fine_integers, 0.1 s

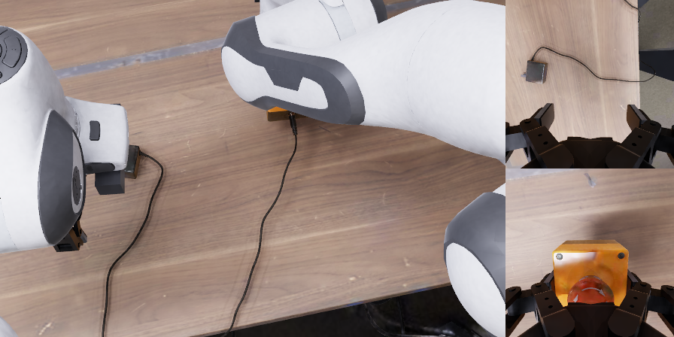R 607 -96 114, -1 0 -100, -11 -99 0, 69. L 441 210 228, -2 0 -100, -99 14 2, 85. Camera 114 67 1046, 37 -8 -93, -21 -98 0
60660,-9552,11368,31367,-1654,-105,6861,44130,20994,22789,20466,-23628,-185,8493

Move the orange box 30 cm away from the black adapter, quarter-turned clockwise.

60571,-11730,11353,31184,-3616,-125,2852,46314,20611,21766,20294,-23816,-143,8492
